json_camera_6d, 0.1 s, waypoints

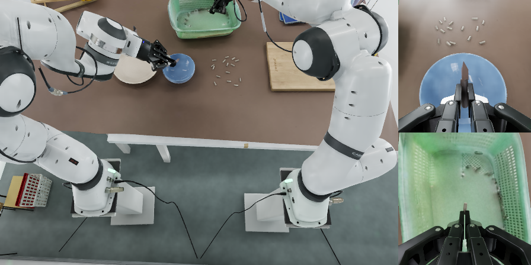R 58 -516 1091, -44 19 88, -2 -98 20, 4. L -105 -272 1005, 76 21 61, 4 93 -37, 11. Camera 923, 0 -37 -93
{"right": {"position": [0.058, -0.516, 1.091], "rotation": [-0.896, -0.070, -0.438, -0.023, -0.979, 0.204], "gripper": 0.004}, "left": {"position": [-0.105, -0.272, 1.005], "rotation": [0.646, -0.308, -0.699, 0.044, 0.928, -0.369], "gripper": 0.011}}

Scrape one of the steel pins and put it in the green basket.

{"right": {"position": [0.048, -0.526, 1.148], "rotation": [-0.916, -0.039, -0.399, -0.031, -0.985, 0.169], "gripper": 0.000}, "left": {"position": [-0.106, -0.272, 1.005], "rotation": [0.649, -0.314, -0.693, 0.047, 0.926, -0.375], "gripper": 0.000}}
